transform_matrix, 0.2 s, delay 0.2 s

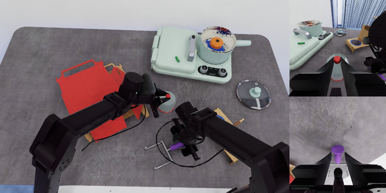R 227 -159 21, -7 19 -98, -92 -39 -1, 42. L 396 -117 117, 22 -89 -40, -97 -24 0, 19. Camera 0 2 850, 48 -4 -88, -2 -100 3
right matrix: 0.386 -0.920 -0.074 0.227 -0.900 -0.393 0.190 -0.159 -0.204 -0.006 -0.979 0.021; gripper: 0.042
left matrix: 0.092 -0.971 0.220 0.396 -0.385 -0.239 -0.891 -0.117 0.918 -0.003 -0.396 0.117; gripper: 0.019

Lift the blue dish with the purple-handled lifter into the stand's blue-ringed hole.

right matrix: 0.385 -0.920 -0.075 0.227 -0.900 -0.393 0.190 -0.160 -0.204 -0.006 -0.979 0.021; gripper: 0.000
left gripper: 0.000
